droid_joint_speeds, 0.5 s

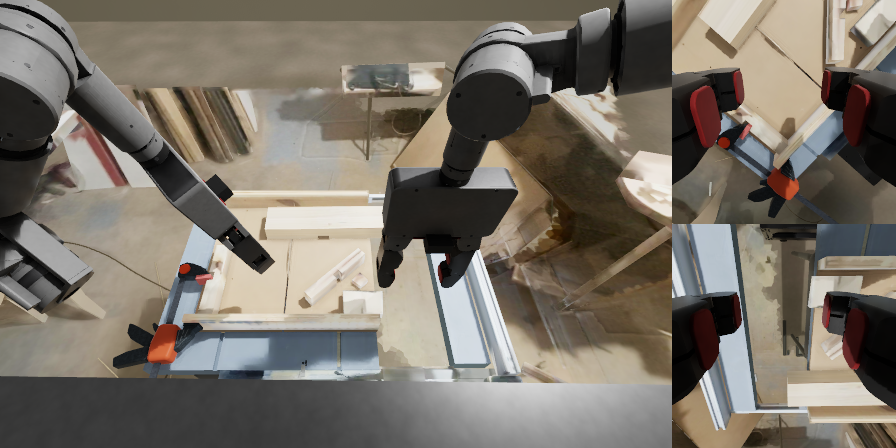R joints 16 91 147 77 116 -64 67, 472 -162 144, 1 0 -100, 0 100 0, 106. L joints -144 -88 138 -112 -51 123 -29, 520 192 189, 17 -19 -97, -77 -64 -1, 106. Torso joints 582. Base. Camera 137 0 740, 62 1 -78, 1 -100 0

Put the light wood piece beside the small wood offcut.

done
